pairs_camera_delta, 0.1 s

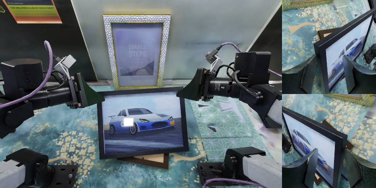R 155 -3 497, -74 -14 66, 67 -1 74, 51. L -153 14 477, 69 -20 70, 70 -5 -71, 51. Camera 548, 1 -63 -78

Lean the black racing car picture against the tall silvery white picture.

R: position x=-16 y=-4 z=-58 rotation rx=+13.1 ry=-9.7 rz=-3.8 grip=-1 | L: position x=+16 y=-10 z=-49 rotation rx=+13.9 ry=+5.8 rz=+3.9 grip=-1
